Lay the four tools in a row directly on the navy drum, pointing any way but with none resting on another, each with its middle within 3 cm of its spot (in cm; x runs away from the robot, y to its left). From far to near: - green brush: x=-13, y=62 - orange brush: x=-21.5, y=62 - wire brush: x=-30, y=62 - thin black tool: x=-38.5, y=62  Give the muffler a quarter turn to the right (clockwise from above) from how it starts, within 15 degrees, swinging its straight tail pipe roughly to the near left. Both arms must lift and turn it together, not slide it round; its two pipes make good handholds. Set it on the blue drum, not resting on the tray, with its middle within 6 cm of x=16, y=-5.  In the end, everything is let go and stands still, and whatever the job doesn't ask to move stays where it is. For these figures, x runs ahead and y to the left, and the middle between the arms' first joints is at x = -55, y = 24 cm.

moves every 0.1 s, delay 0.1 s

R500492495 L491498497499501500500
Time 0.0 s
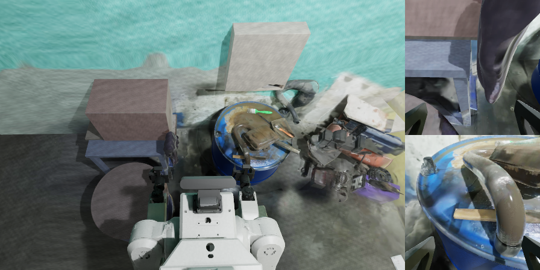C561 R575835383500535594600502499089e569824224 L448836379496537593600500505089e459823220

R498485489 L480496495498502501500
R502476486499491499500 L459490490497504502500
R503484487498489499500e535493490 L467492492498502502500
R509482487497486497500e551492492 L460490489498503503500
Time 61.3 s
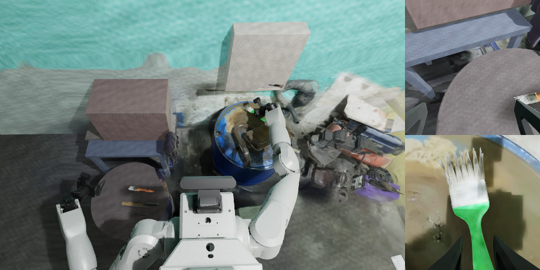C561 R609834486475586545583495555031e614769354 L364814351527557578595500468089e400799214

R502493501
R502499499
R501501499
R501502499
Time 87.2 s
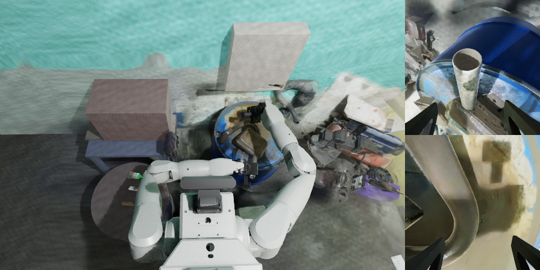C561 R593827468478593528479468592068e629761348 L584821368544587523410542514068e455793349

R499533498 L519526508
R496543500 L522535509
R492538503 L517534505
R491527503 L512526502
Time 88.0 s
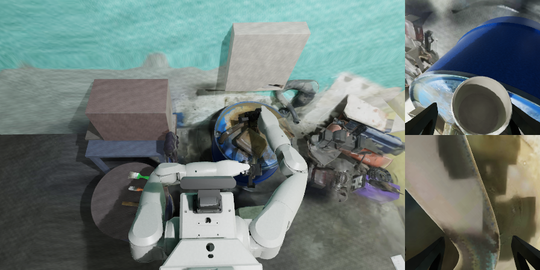C561 R592843469478594527480468593068e622766350 L593834372545586523410543513068e462795346

L499502501
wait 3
R501501500499500500460 L499501501500500500460
R501501499499500500460 L499500501500500500460
R500499500500500500460 L499500501500500500460
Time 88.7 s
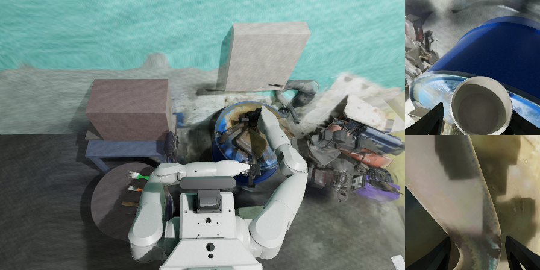C561 R593844469478594527480469593042e622766350 L593834372544587523410542513035e462795346

R498498501500500500460 L501500500500500500465
R499498501500500500460 L501500499500500499470
R499498501500500500460 L501500500500500499470
R498498501 L501499500500500499470
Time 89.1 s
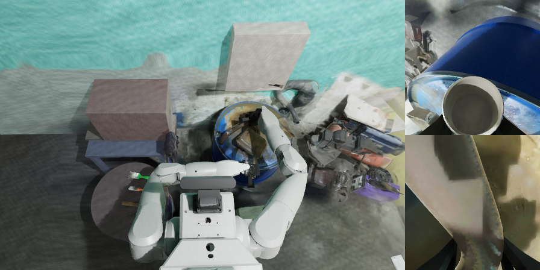C561 R593844469478594527480469593042e622766350 L593834372544587523410542513031e462795346

R500494503 L502495502
R501489505 L504490504
R501485507 L505487506
R502484507 L506484508
R503480508 L506478509
R504476508 L506473510
R503461508 L504459511503500500490
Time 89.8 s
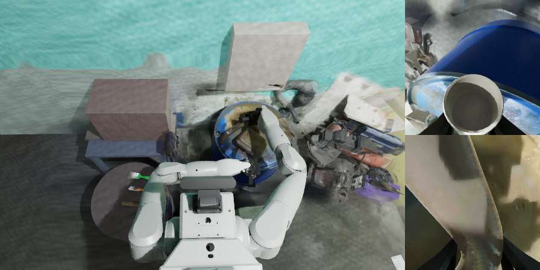C561 R593844469478594525480471594042e622766351 L593833372543588520410542512032e463794348

R504445509501500500490 L503445512504501500490
R508435516503504501490 L494439519505505499490
R512429525505508501490 L485440528506508497490
R516442532506514502490 L471456536506513497490
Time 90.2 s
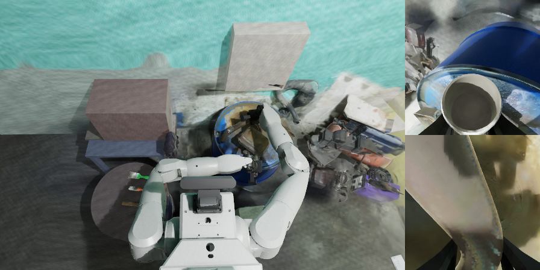C561 R598834469482596522486475596042e623763351 L591819373542589515410540519032e461789351

R515456533505516502490 L460470542505515498490
R514469531505517502490 L455480546504516498490
R511473529505517502490 L455482546503516499490
R510474529506516502490 L458485548504515499490
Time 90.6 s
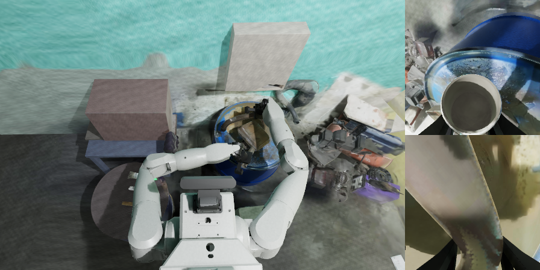C561 R605830476488596527511474596042e620761354 L574817384546589505418540542032e447782355

R509476527506516502490 L461486550503514499490
R505490522505510501490 L474500538503509498490
R500504518505505501490 L485512526503503498490e486484506
R498508514504500500490 L496515515502499497490e491484507
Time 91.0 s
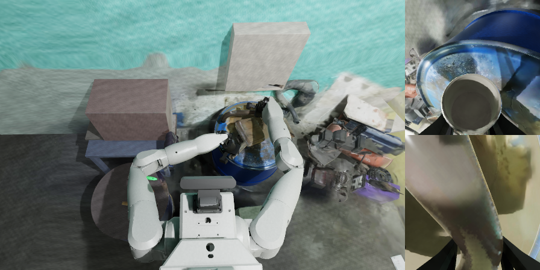C561 R609834481493595531526472592042e614763357 L563823395546589499426539555032e438778356

R497508510503500501490 L499508512
R498496512504499501490 L502498512502499497490
R498487517506499500490 L503495514503498497490e499485507
R499486515505499500490 L504495512503498497490e498480510
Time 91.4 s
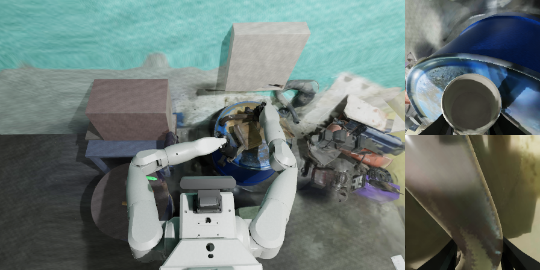C561 R608843480492595530527473592042e609767357 L562832395546589498427539555032e437776357

R499491510503499500490e493501503 L503494509502498497490
R500496506 L503496505501499497490
R499501503 L503500502501498497490e499493503
R499504501502499500514 L503503500500499497518e498493503
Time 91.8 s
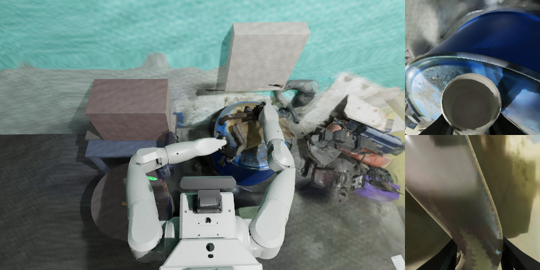C561 R607843482492594533526470592042e607768358 L562834396547588500427539555031e436773358

R500508498501499500507 L501504500500499499518
R501503500502500500527 L501502499500499499538
R501501499500500500521 L500502499500500500524
R501498501500500500513 L500500500500500500513
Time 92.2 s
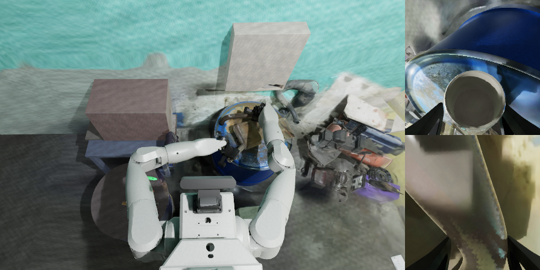C561 R607844483492593536526467591066e608768357 L563833396549587500427541555067e436772359

R499498500
R499498500
R499498500
R498498500
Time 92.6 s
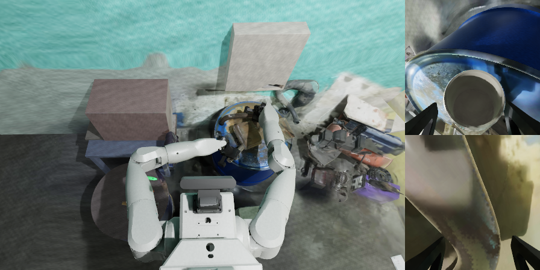C561 R608843482492593535526468591067e609768357 L563833396549587500427541555068e436772359

R498498500
R499498500
R499498500
R499498500
hold
R499498500
R499498500
hold
R499490496 L495492500
R500481493 L490483501
R505468487 L478466499
R511471488 L481471503
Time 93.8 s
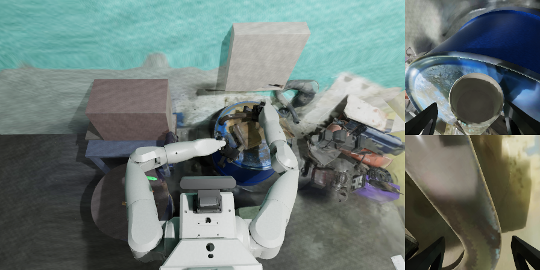C561 R605838479491594533524470592067e615766354 L560830394548588500427541554068e432769359

R518464483 L475462504
R513473488 L482478503e482479503
R514467483 L476471490e472475500
R512477487 L481481495
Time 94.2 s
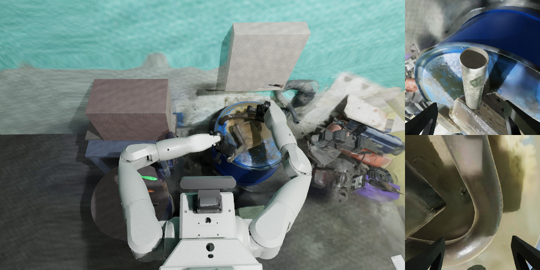C561 R610829473492594533525470592067e628763347 L553819394548588500427540555068e424762359

R515468479 L472471492
R516476486 L480480498
R515478487 L482482494
R515481490 L483485496
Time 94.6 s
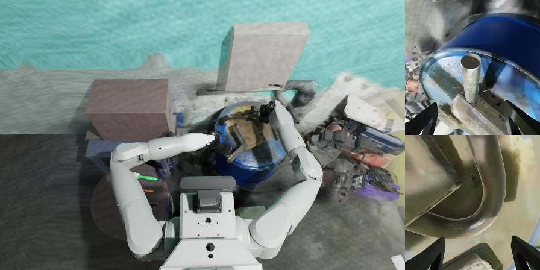C561 R615820466492594533525470592067e637760342 L545810392549587501426540554068e416757358

R507487493 L489490496e488488498
R504493498 L495495498e494492500
R502496502 L498496503
R500497502
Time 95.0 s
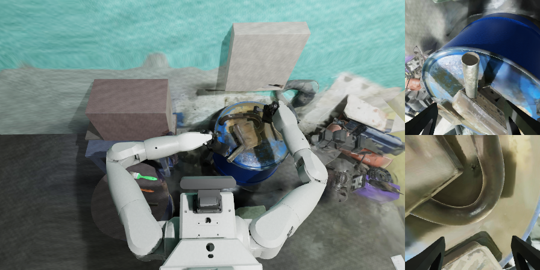C561 R616818463492594533524470592067e640759339 L543806390549587501427540556068e413754357

R500497502
R500498501
hold
hold
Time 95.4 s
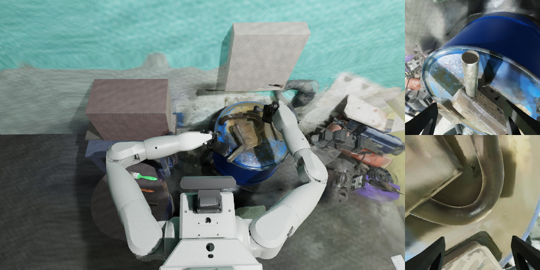C561 R616817464492594533524470592067e640759339 L543806390549587501427540556068e413754357

hold
hold
hold
hold
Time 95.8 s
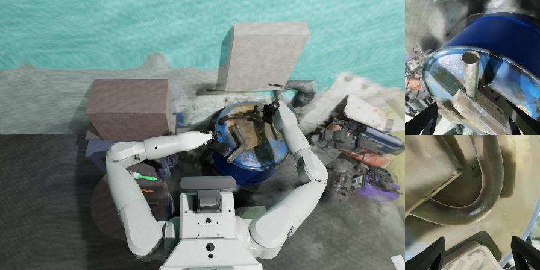C561 R616817464492594533525470592067e640759339 L543806390549587501427540555068e413754357

hold
hold
hold
hold
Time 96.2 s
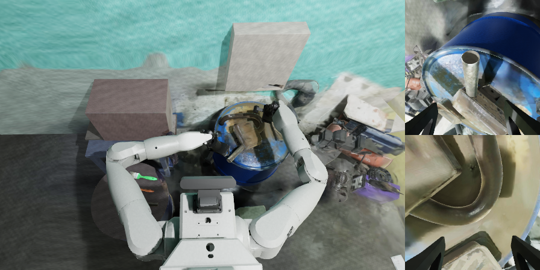C561 R616817464492594533525470592067e640759339 L543806390549587501427540555068e413754357

done
